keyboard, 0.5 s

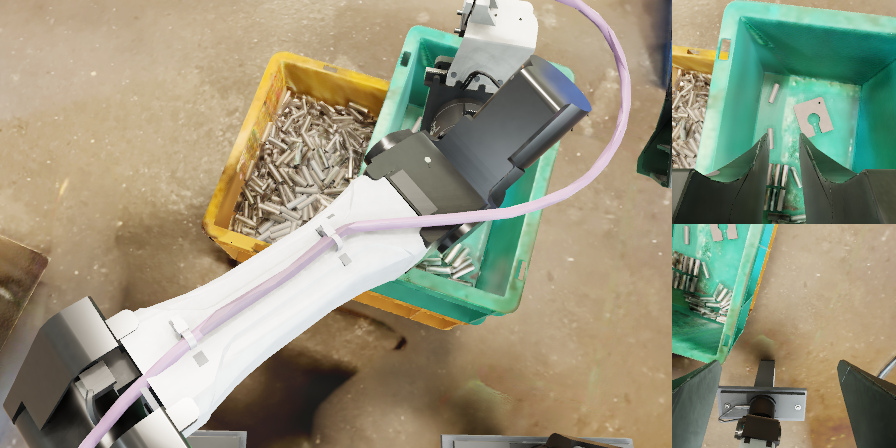R 283 396 166, -1 89 46, 100 1 1, 87. L 120 537 274, 14 57 81, 98 2 -18, 22. Camera 907, -1 96 27, 100 1 0

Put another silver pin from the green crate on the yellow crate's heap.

L> a15 f85 w11 q7 j6
